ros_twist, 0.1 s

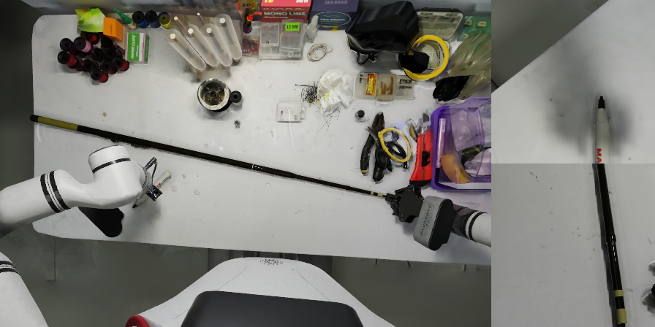R 152 -288 13, 8 45 -89, 98 -18 0, 5. L 157 307 62, -20 19 -96, 68 73 0, 29. Camera 275 10 857, -7 8 -99, 4 -100 -8

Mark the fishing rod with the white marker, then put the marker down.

right_twist: {linear: {x: 0.000, y: 0.000, z: 0.000}, angular: {x: 0.00, y: 0.00, z: 0.00}}
right_gripper: {position: 0.000}
left_twist: {linear: {x: -0.047, y: 0.025, z: -0.090}, angular: {x: -0.01, y: -0.02, z: -0.15}}
left_gripper: {position: 0.030}
